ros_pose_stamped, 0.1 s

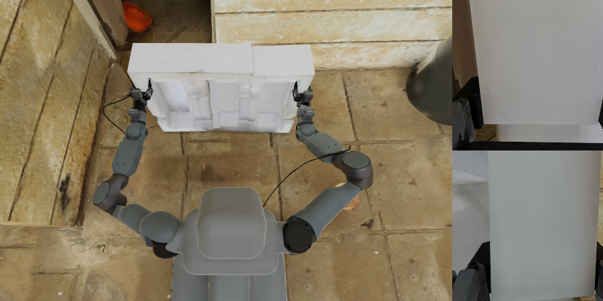R 784 -377 512, 100 0 10, 0 -100 -1, 55. L 783 458 521, 99 0 11, 0 -100 -1, 69. Camera -15 10 1568, 36 1 -93, 1 -100 0
right_pose: {position: {x: 0.7836, y: -0.3774, z: 0.5118}, orientation: {x: -0.672, y: 0.002, z: -0.741, w: 0.003}}
right_gripper: {position: 0.0546}
left_pose: {position: {x: 0.7829, y: 0.4582, z: 0.5208}, orientation: {x: -0.668, y: 0.004, z: -0.744, w: 0.003}}
left_gripper: {position: 0.0691}

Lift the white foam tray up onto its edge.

right_pose: {position: {x: 0.7754, y: -0.3764, z: 0.5074}, orientation: {x: -0.671, y: 0.001, z: -0.742, w: 0.003}}
right_gripper: {position: 0.0148}
left_pose: {position: {x: 0.7734, y: 0.4617, z: 0.5109}, orientation: {x: -0.671, y: -0.001, z: -0.741, w: 0.005}}
left_gripper: {position: 0.0279}
